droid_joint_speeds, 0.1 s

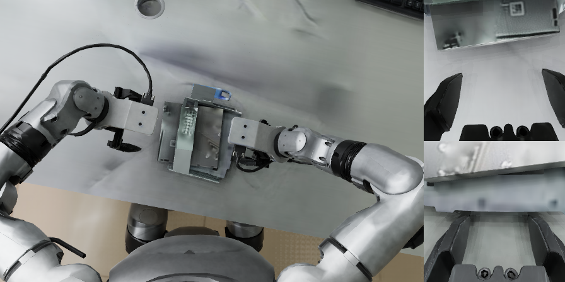R joints -79 -62 126 -7 64 -6 15, 233 -111 13, 12 55 -83, 98 -22 -1, 59. L joints -67 60 -83 9 -32 7 -60, 263 94 40, -12 -51 -85, -98 21 0, 83. Camera 151 3 718, 12 -8 -99, -1 -100 7

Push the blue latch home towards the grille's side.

[0.00, 0.00, 0.00, 0.00, 0.00, 0.00, 0.00, 0.29, 0.09, -0.40, -0.07, 0.16, 0.09, 0.08, 0.19, 0.24]
